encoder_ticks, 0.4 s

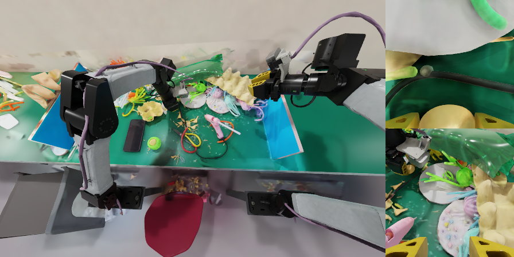R joints -1 86 68 -29 -48 -37, 380 -196 225, 47 74 -48, 84 -55 -1, 29. L joints -20 132 105 -55 7 42, 436 127 13, 8 -15 -98, -89 -46 0, 36. Camera 57 -3 550, 42 3 -91, 4 -100 -2
2031,3022,2821,1719,1497,1622,29,1817,3554,3241,1421,2125,2525,36

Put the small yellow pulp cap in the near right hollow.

2031,3022,2821,1719,1497,1622,29,1820,3538,3268,1368,2122,2529,32
